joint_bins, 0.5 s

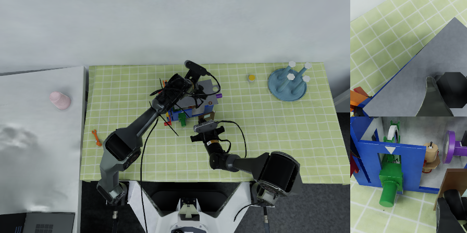R joints 61 98 -29 61 -44 -29, 283 -69 86, 82 22 -54, 29 -96 5, 16. L joints -42 114 -111 6 62 -12, 392 -34 205, 39 -26 -88, -55 -84 0, 34. Camera -4 -1 999, 33 5 -94, 0 -100 -6

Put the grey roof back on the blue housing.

125 144 118 113 123 144 0 130 125 141 127 117 129 57
